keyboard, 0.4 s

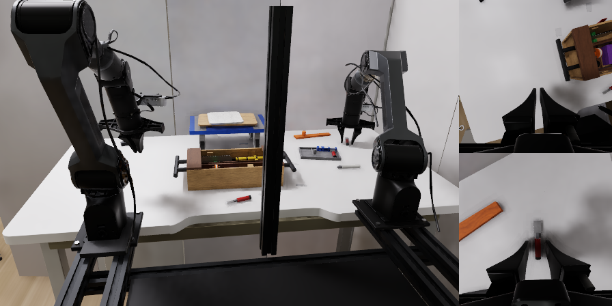R 435 462 1172, 6 97 24, 96 0 -27, 30. L -239 345 822, 5 94 34, 99 0 -14, 7. Camera 475, 0 40 92, 100 0 0

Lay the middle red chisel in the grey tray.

L> x1
